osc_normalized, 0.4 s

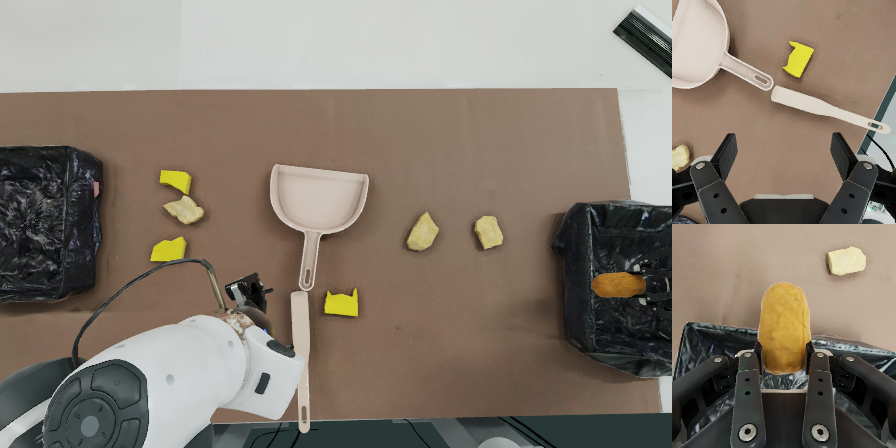R 445 -556 178, -1 49 -87, 100 6 2, 37. L 404 91 285, 7 -20 -98, -94 -34 0, 87. Camera 465 15 866, 15 -3 -99, -2 -100 3

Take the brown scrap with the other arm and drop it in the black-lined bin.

[-0.006, -0.330, -0.101, -0.014, 0.000, -0.018, 1.00, -0.002, -0.002, 0.001, 0.000, 0.000, 0.000, -1.00]
